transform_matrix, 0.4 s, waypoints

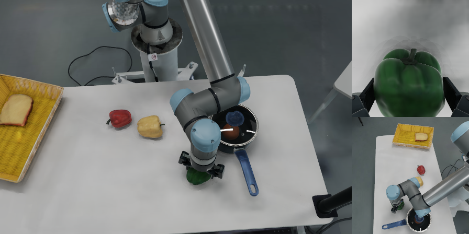R 522 453 19, 0 0 -100, -8 100 0, 87. Camera 826 532 994, -41 -23 -88, -45 89 -2
matrix: -0.996 -0.084 0.002 0.522 -0.084 0.996 -0.001 0.453 -0.001 -0.001 -1.000 0.019; gripper: 0.087

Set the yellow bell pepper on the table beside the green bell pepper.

matrix: -0.885 -0.466 0.001 0.518 -0.466 0.885 -0.005 0.439 0.002 -0.005 -1.000 0.080; gripper: 0.088
